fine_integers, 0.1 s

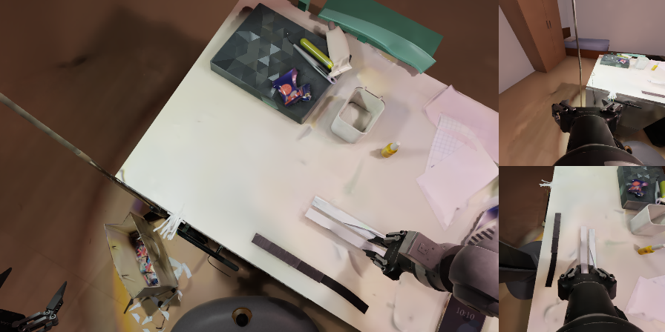R 322 -284 31, 21 28 -94, 83 -55 2, 20. L 297 343 155, 77 -21 -60, -27 -96 -1, 102. Camera 303 -30 890, 23 -1 -97, -5 -100 0
32218,-28355,3125,-26025,-13996,-4801,2008,29664,34284,15519,26894,-3720,13391,10169

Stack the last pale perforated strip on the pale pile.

32357,-28656,2888,-26040,-13965,-4739,1724,29664,34283,15519,26894,-3720,13391,10180
